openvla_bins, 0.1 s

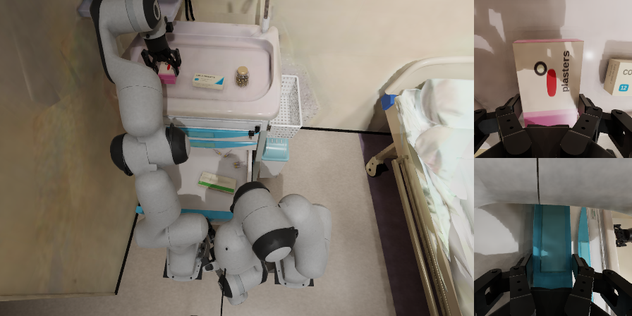R -130 276 1074, -43 -84 34, 2 -38 -92, 49. L -273 -332 972, 7 61 79, 99 3 -12, 67. Camera 1250, 2 -47 -88

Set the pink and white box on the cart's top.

128 128 128 128 128 128 26 128 129 133 127 128 128 82
